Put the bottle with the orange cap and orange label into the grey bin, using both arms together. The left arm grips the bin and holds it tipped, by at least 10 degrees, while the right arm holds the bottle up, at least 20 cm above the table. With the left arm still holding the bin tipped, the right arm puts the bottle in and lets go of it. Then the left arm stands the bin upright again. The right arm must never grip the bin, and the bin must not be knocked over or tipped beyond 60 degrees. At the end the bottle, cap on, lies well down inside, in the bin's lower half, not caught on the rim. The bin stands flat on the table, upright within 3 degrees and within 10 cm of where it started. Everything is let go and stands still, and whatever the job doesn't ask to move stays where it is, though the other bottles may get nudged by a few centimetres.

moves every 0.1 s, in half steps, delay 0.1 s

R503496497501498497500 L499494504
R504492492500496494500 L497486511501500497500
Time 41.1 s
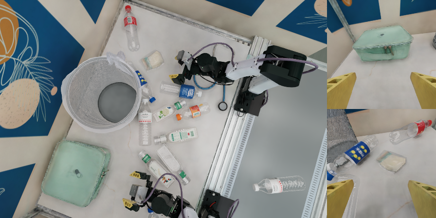C584 R510728326412543520529517594096 L462718189406527520525516595096

R512480484502490487500 L493468523504500494495
R515464474505486482500 L487442538508500493495
R516452465508480479495 L480410548515498495492
R518452457508474472495 L480402548517494493494
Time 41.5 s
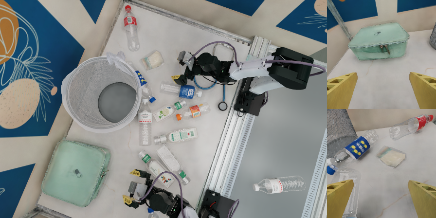C584 R513725325415549518528515595095 L460714195408531523529513595089

R519470454505476471500 L487426538511492490500
R529484447505474465500 L492438534510492484493
R538490442505474463500 L492440534509492482494
R537486444506474467500 L491432532510492484500
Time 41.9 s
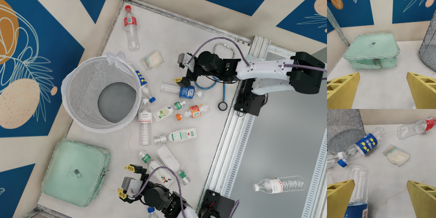C584 R516721318421561510519509598092 L458704203410535525529507596080

R539480443507474468494 L491420537512492486494
R542482442508476466494 L491424538512492484494
R541482445509478468500 L493434536510492484500
R544480446509478468500 L491440538509492482493
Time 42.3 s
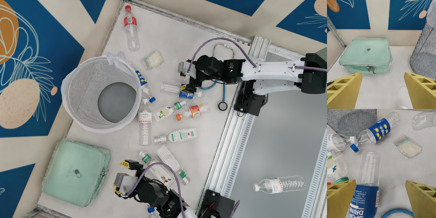C584 R520720308431572501507506600087 L456689210411537527529498596075

R549482451510480467500 L489452539506492479493
R547480456511482469500 L491456537504492480500
R549480455511480469494 L490452541507492481495
R552480454512480467494 L491450545507492481495
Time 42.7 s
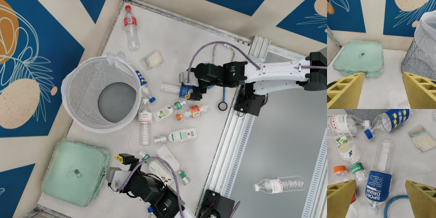C584 R525719300441581496497503600086 L454682217414542528528493596067

R546482460511482469500 L491458543507492483500
R549490457512482467500 L491466549507492483495
R553500456513482462500 L489474556507492481495
R550502461512484465500 L487478550505492484500
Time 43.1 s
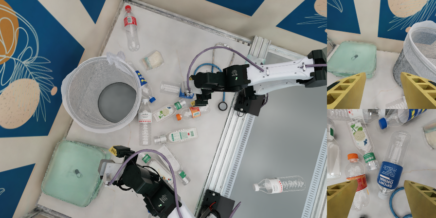C584 R531717290455589492484501599082 L451673228417548530526485595059

R550502465510486467495 L488486554504494486500
R547502470511488469495 L491492549504492486500
R545502469509488470500 L489492550505492488500
R536498480507494477500 L491496537501492491500
